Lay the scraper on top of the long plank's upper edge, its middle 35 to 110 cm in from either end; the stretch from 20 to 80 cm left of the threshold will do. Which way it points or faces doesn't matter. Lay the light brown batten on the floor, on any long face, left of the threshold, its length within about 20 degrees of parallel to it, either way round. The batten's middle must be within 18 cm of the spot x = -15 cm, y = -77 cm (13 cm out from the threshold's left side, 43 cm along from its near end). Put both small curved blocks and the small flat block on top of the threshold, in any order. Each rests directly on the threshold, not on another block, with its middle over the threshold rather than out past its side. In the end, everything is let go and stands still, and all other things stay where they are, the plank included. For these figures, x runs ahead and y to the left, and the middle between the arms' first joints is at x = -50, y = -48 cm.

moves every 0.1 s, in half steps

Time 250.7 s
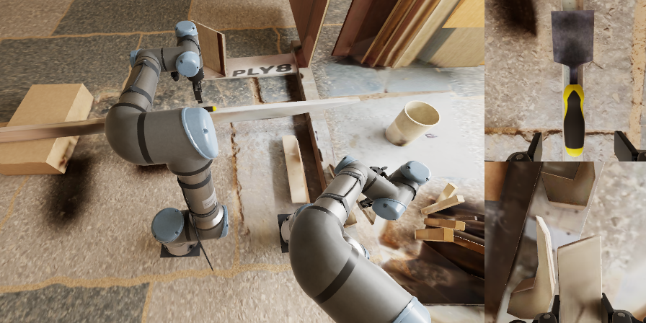C560 R630726333500600500593500536038 L453691449500600500489500599069

R457488728500526500490
R455488730500526500490
R453488730500526500490
R451488730500526500490
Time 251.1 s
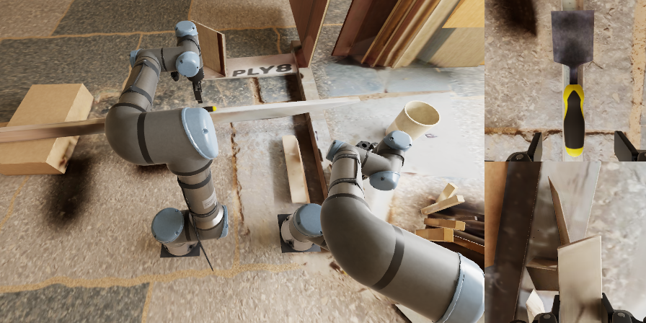C560 R626725360500600500597500525038 L453691449500600500489500599069

R451488730500526500490
R451490730500528500490
R451492730500528500490
R454518722500526500490
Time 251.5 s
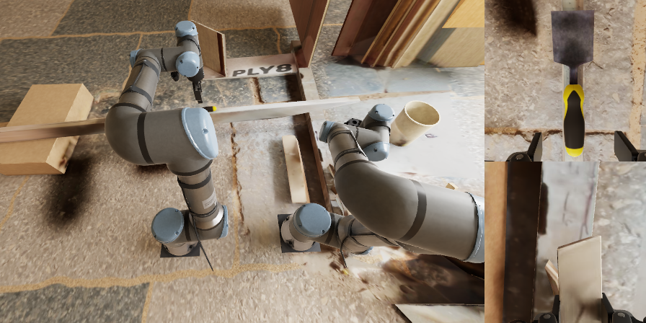C560 R620723388500600499599500514038 L453691449500600500489500599069

R456544714500526500490
R464582675502520500490
R472612637502516500490
R480612589502510500490
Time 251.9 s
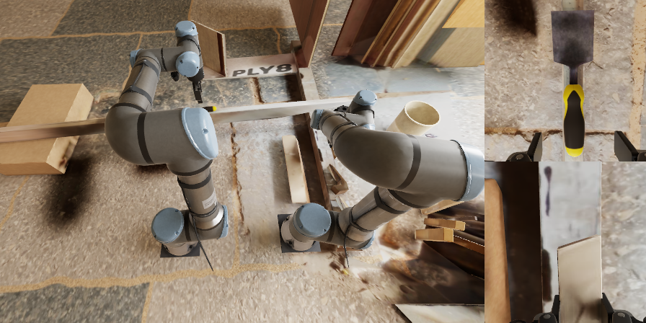C560 R616732409500600499600500505038 L453691449500600500489500599069

R487602555
R493572530
R495546514
R496526506
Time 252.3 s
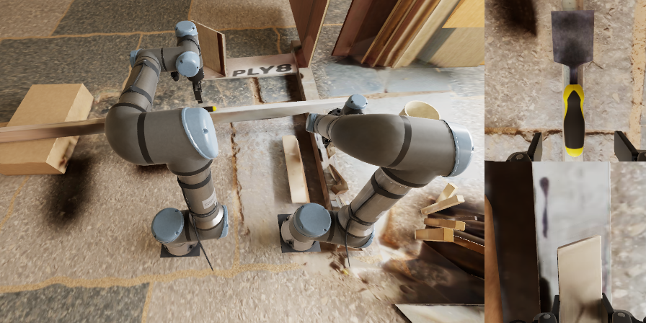C560 R615741414500600500600500503038 L453691449500600500489500599069

R496512502
R498506502
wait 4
R498512502
R498524502
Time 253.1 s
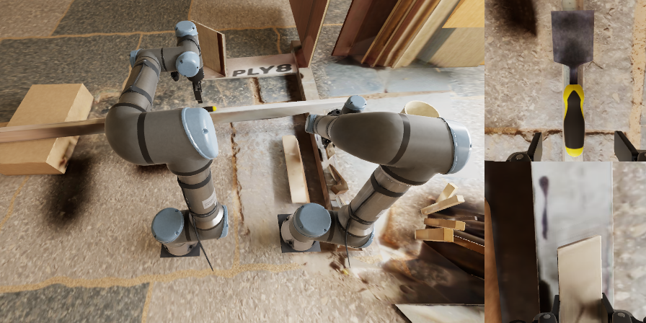C560 R615743415500600500600500503038 L453691449500600500489500599069

R498532500
R498536500
R498532498
R498526500
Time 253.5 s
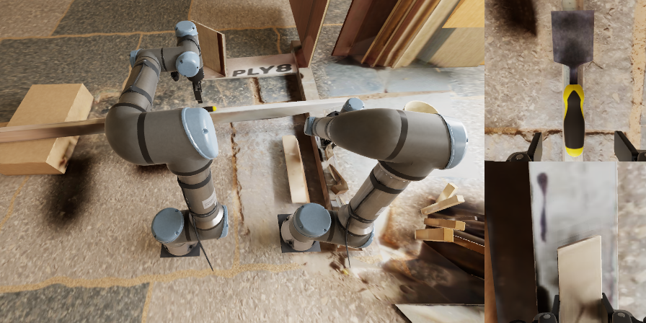C560 R615747415500600500600500503038 L453691449500600500489500599069

R498516498
R500510500
R500506498
hold
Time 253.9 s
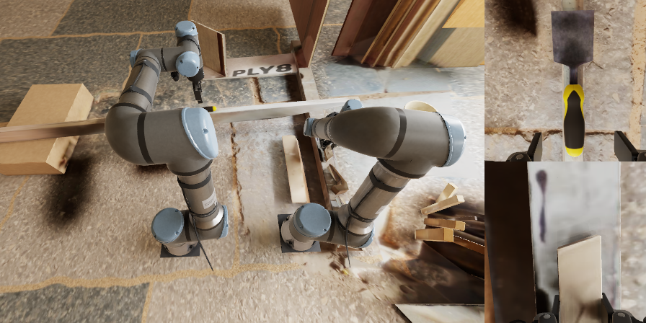C560 R615748415500600500600500503038 L453691449500600500489500599069

hold
hold
hold
R500500500498500500534
R500500500498500500534
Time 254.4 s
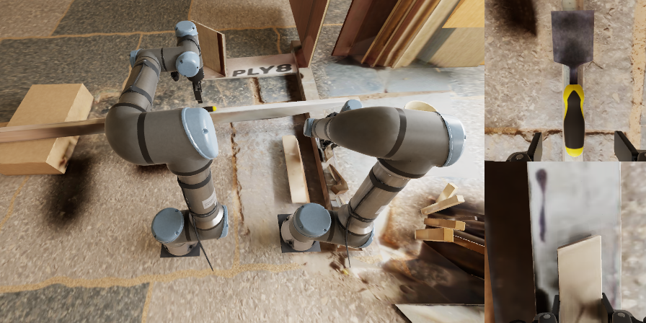C560 R615748415500600500600500503038 L453691449500600500489500599069

R500486500498500500534
R500472502500500500534
R500440502500500500530
R500412504502500500515
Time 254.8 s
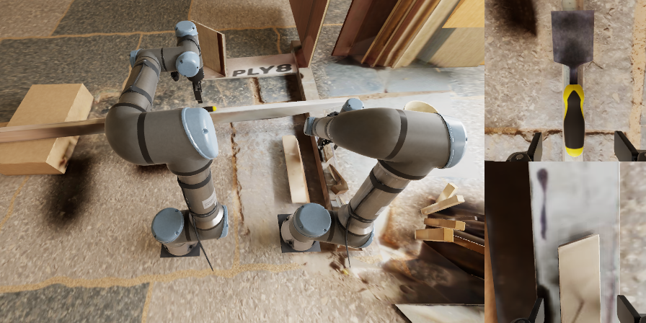C560 R615747414500600499600500503071 L453691449500600500489500599069

R500392504
R500382502
R500396502
R500412502
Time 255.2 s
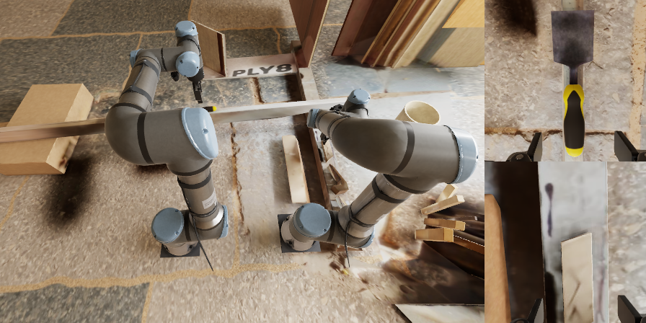C560 R615733415500600499600500503072 L453691449500600500489500599069

R500438502
R502460502
R502476502
R502486502
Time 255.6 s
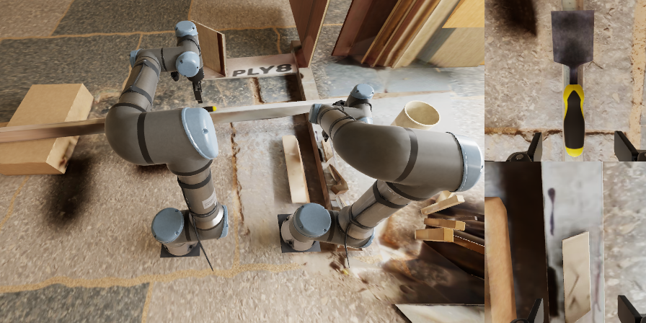C560 R615728415500600499600500503072 L453691449500600500489500599069

R502492502
R502494502
R500494502
R500496502
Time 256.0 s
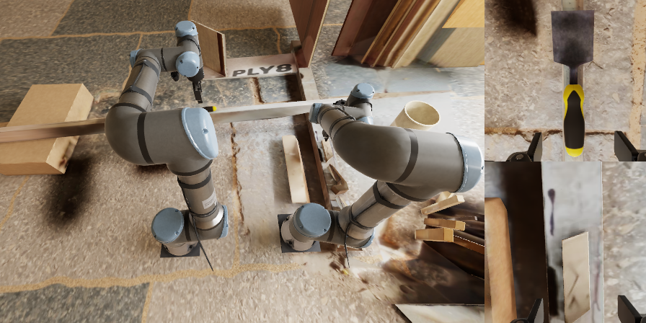C560 R615728415500600500600500503072 L453691449500600500489500599069

hold
hold
hold
hold
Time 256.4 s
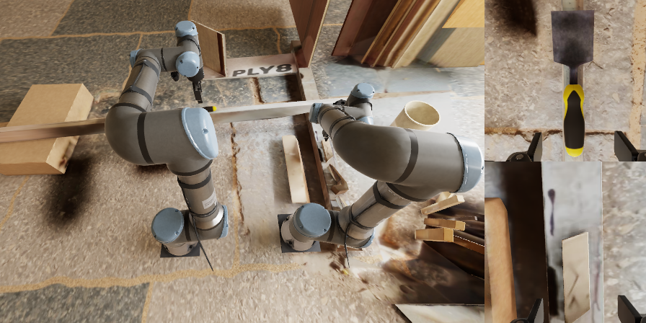C560 R615727415500600500600500503072 L453691449500600500489500599069

hold
hold
hold
hold
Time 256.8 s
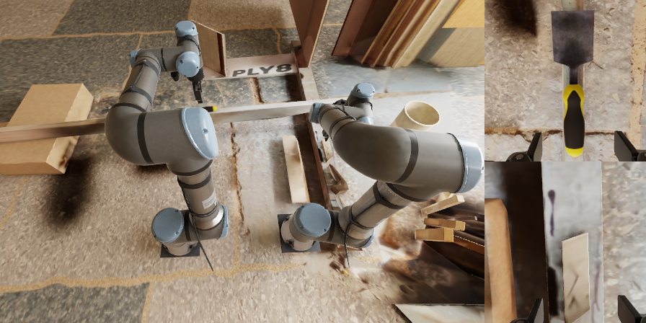C560 R615727415500600500600500503072 L453691449500600500489500599069

hold
hold
hold
hold
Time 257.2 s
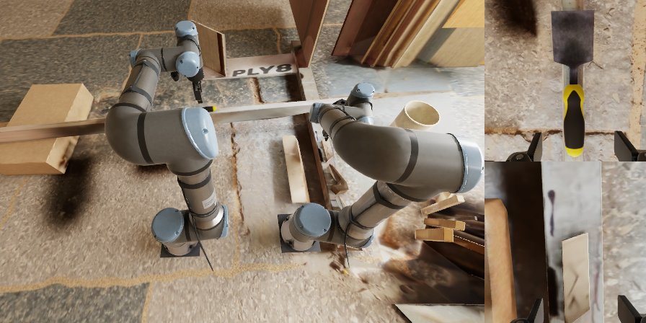C560 R615727415500600500600500503072 L453691449500600500489500599069

done
